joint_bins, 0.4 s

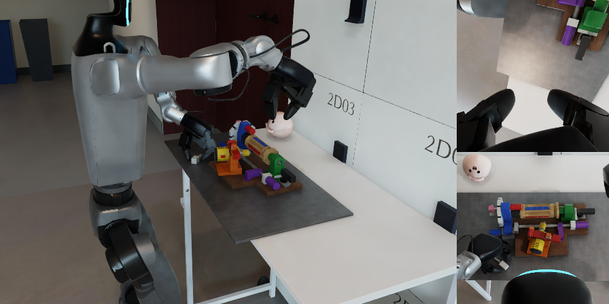R joints -88 -69 78 -14 -4 49 45, 331 -162 222, -23 -7 -97, 94 26 -24, 34, tips -16 63 128, -16 106 125, -50 44 59. L joints -68 61 -125 -6 -17 4 41, 229 130 14, -25 -30 -92, 79 -62 -1, 26, tips 9 66 123, 11 99 129, 46 41 54. Camera -90 -920 514, 34 85 -40, 93 -37 1

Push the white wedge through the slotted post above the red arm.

128 128 128 128 128 128 128 108 128 128 128 128 128 128 128 128 128 127 120 125 89 134 205 151 86 128 128 128 128 128 128 128 128 128
